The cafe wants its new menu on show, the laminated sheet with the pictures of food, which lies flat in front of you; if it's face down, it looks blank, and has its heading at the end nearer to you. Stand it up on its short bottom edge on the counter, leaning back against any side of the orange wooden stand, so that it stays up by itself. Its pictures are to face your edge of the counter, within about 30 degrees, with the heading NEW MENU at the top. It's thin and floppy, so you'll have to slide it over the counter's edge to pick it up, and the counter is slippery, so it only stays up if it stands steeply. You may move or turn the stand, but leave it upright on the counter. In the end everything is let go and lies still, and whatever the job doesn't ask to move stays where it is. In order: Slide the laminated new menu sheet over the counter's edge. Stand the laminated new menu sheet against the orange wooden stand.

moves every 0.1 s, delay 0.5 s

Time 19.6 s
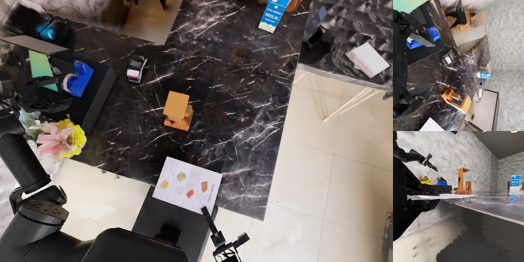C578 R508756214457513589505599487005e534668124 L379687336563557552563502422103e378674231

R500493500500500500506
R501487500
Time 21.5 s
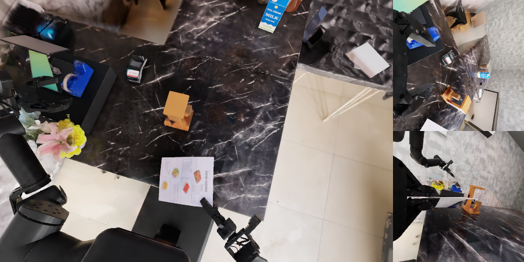C578 R506724226436514575529596506002e552653118 L379687336563557552563502422103e378674231

R497478518506490491500
R497470524508486489500
R496465527509484488500
R496463530510483487500
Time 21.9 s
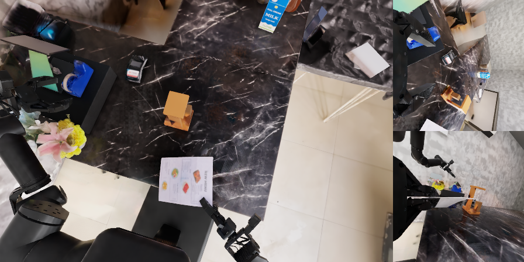C578 R506723227434515574531595508002e553653118 L379687336563557552563502422103e378674231

R496464530510483486500
R496467532510483486500
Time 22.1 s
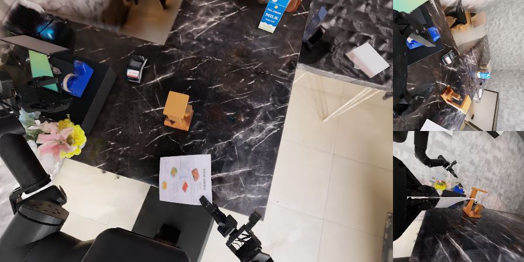C578 R505719230430517570536592514002e557652121 L379687336563557552563502422103e378674231

R495470533510483487500
R495475537510483487500
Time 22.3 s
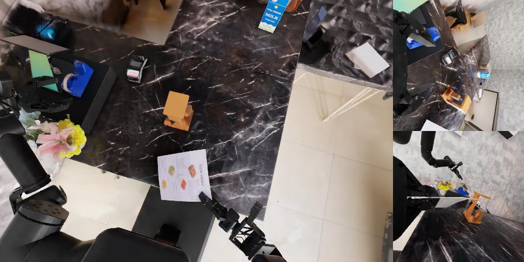C578 R504712235424519562541588523002e562652125 L379687336563557552563502422103e378674231

R494479539510483487500
R494481542511483487500
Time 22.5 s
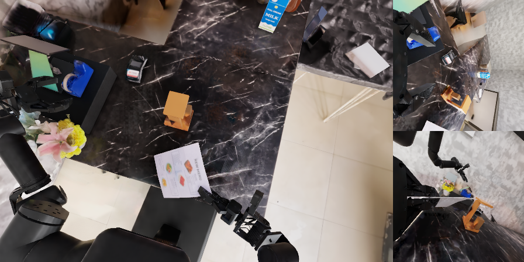C578 R504706241419524554546582533002e568652132 L379687336563557552563502422103e378674231

R493481542511483487500
R492483543510483487500
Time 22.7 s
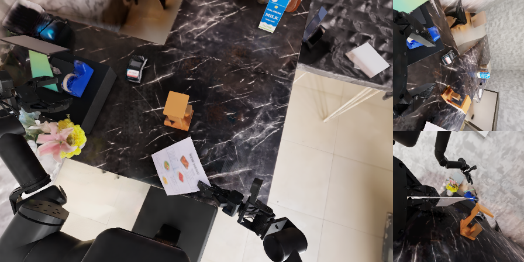C578 R503700246415529545549576544002e572654140 L379687336563557552563502422103e378674231

R491485543510483487500
R489488544510483487500
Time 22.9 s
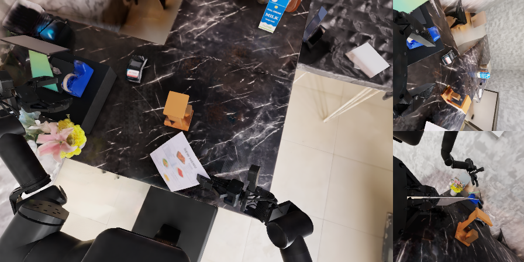C578 R502697253413535535550568554002e575656152 L379687336563557552563502422103e378674231

R487491544509483487500
R486496545508484488500
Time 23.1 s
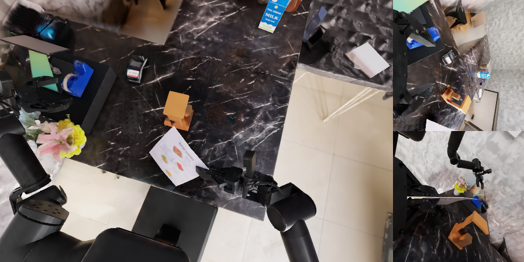C578 R501695261413541527548559564002e576658165 L379687336563557552563502422103e378674231

R486498546509484488500
R489501543507487490500
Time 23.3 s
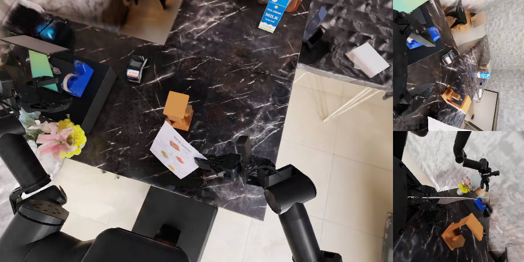C578 R499693269415548519545551574002e576657179 L379687336563557552563502422103e378674231

R492501540505490492500
R498503533503494495500
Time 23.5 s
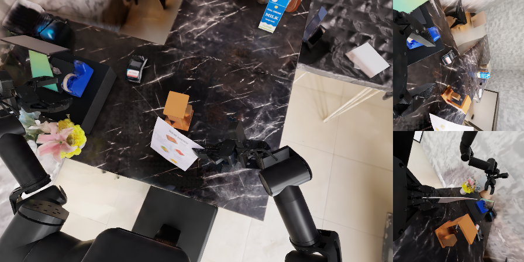C578 R497692278418555512540542582002e575654192 L379687336563557552563502422103e378674231

R501502526502497497500
R503502518
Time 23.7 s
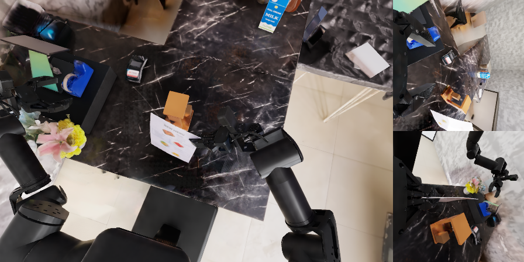C578 R495692287422562506533534588002e572650205 L379687336563557552563502422103e378674231

R502501511
R501501505
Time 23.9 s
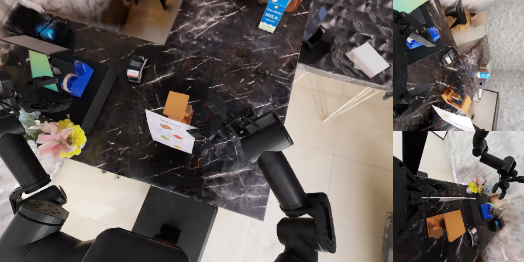C578 R494692295425566503528529592002e568647214 L379687336563557552563502422103e378674231

hold
hold
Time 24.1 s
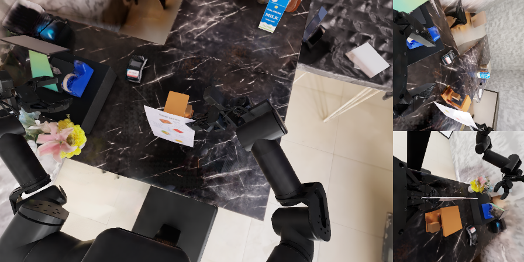C578 R494693301426568502527527593002e565644219 L379687336563557552563502422103e378674231

hold
hold
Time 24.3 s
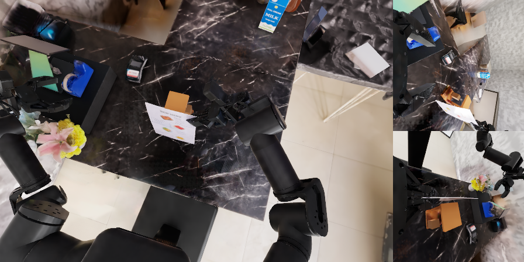C578 R495693303427568502527526593002e563644221 L379687336563557552563502422103e378674231

R500501502
R500502504
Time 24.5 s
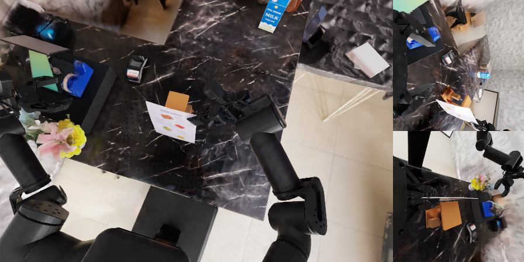C578 R495693303427568502527526593002e563643221 L379687336563557552563502422103e378674231

R500503507500499500500
R500504510
R500505510499499500500
R501506509
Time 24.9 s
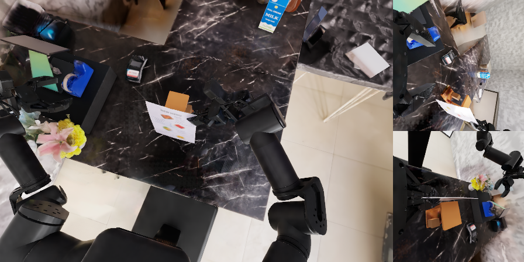C578 R495693304427568502527526593002e563643221 L379687336563557552563502422103e378674231

R501504506
R500503503
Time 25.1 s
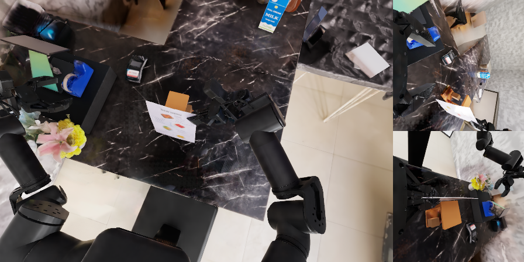C578 R495693305427568501526526593002e561643222 L379687336563557552563502422103e378674231

R500502502
hold
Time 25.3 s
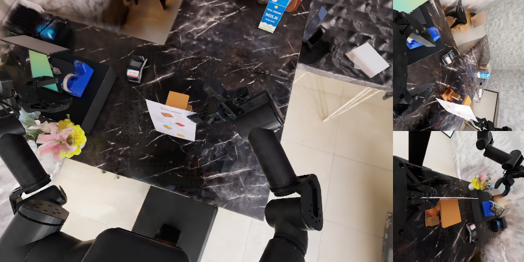C578 R495694307426568500525527593002e559642224 L379687336563557552563502422103e378674231

hold
hold
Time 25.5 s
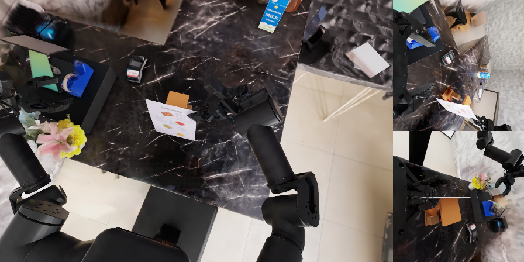C578 R495695308426568500525527593002e558642225 L379687336563557552563502422103e378674231

hold
R501500500500500499530
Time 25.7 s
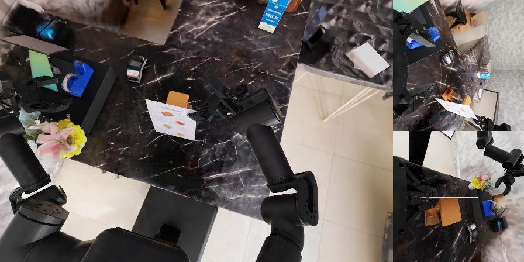C578 R495696309426568500525527593002e558642226 L379687336563557552563502422103e378674231

R501500500500500499530
R500500500500500500523
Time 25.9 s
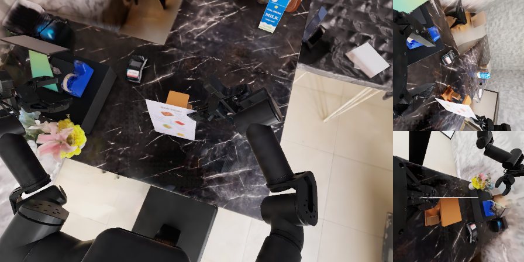C578 R495696309426568500525527593002e558642226 L379687336563557552563502422103e378674231

R500500500500500500508
hold
hold
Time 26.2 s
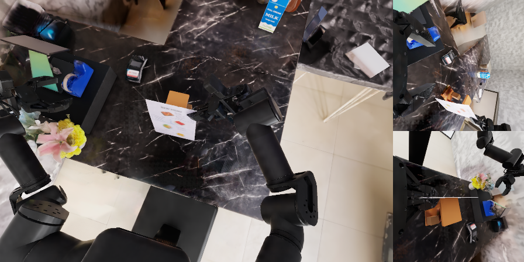C578 R495696309427568500525527593008e558642226 L379687336563557552563502422103e378674231

hold
hold
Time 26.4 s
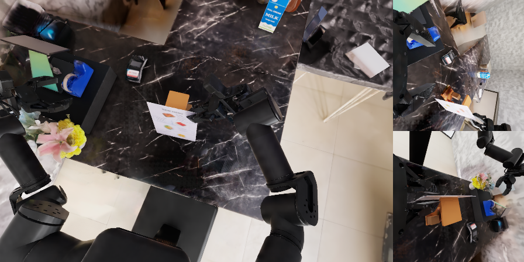C578 R495696309427568500525527593029e558642226 L379687336563557552563502422103e378674231

hold
hold
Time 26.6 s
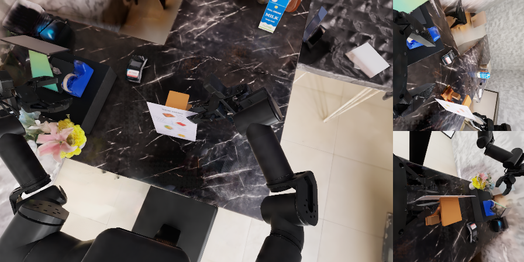C578 R495696309427568500525527593031e558642226 L379687336563557552563502422103e378674231

R501497500
R503493501
R506485503
R509479504
R512471506
R514466508
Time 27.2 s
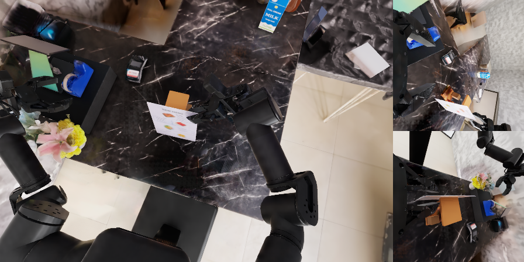C578 R495696309427568500525527593031e558642226 L379687336563557552563502422103e378674231

R514463509
R515463509
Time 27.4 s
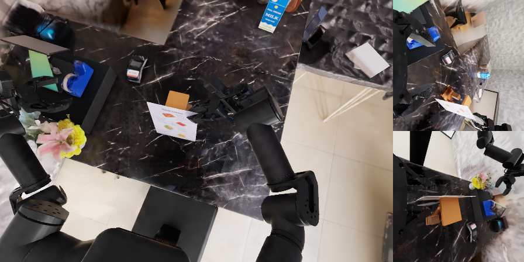C578 R496694309427568500525527593031e558641226 L379687336563557552563502422103e378674231

R512472507
R509480505
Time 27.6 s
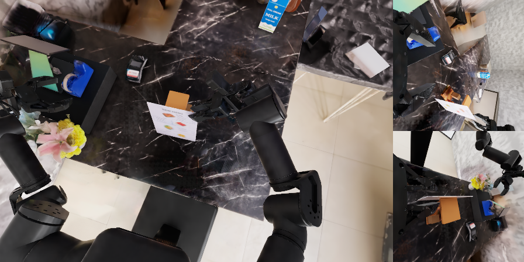C578 R498689309427568499525528593031e559638227 L379687336563557552563502422103e378674231

R505490502
R502495501
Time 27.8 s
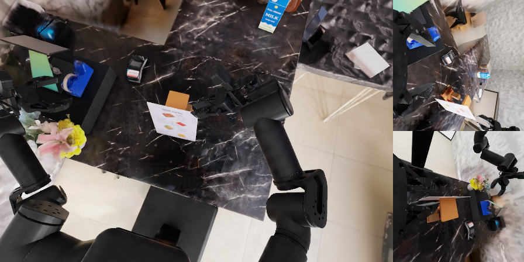C578 R501681311427568499525527593031e560635228 L379687336563557552563502422103e378674231

hold
hold
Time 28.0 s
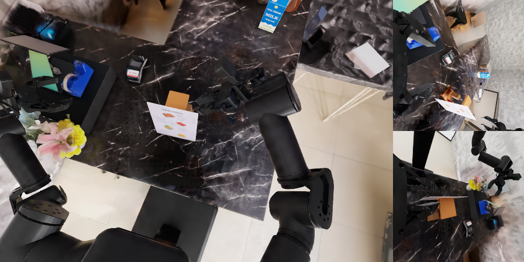C578 R503675312427568500525527593031e561632229 L379687336563557552563502422103e378674231

hold
hold
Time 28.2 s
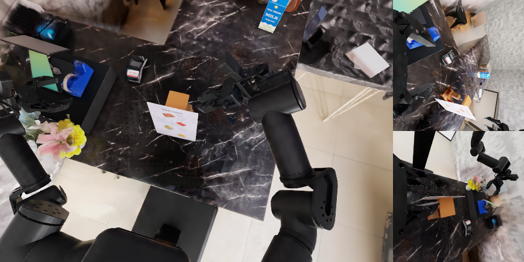C578 R504673313427569500525527593031e561630229 L379687336563557552563502422103e378674231

hold
hold
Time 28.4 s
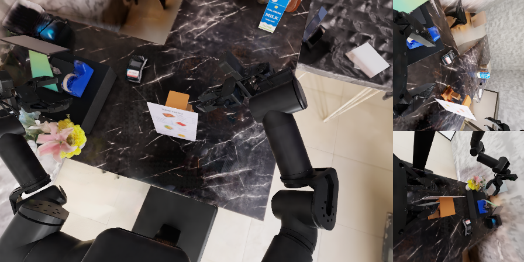C578 R504673313427569500525527593031e561630229 L379687336563557552563502422103e378674231

hold
hold
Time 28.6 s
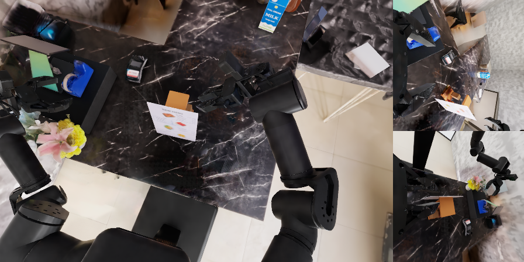C578 R504673313427568500525527593031e561630229 L379687336563557552563502422103e378674231

hold
hold
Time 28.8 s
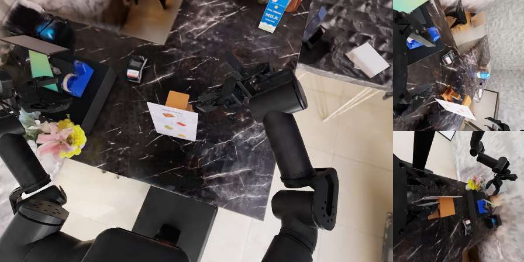C578 R504673313427568500525527593031e561630229 L379687336563557552563502422103e378674231

hold
hold
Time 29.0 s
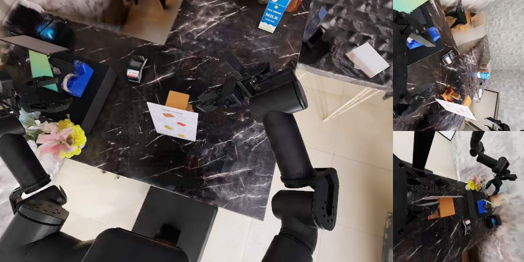C578 R504673313427568500525527593031e561630229 L379687336563557552563502422103e378674231

done
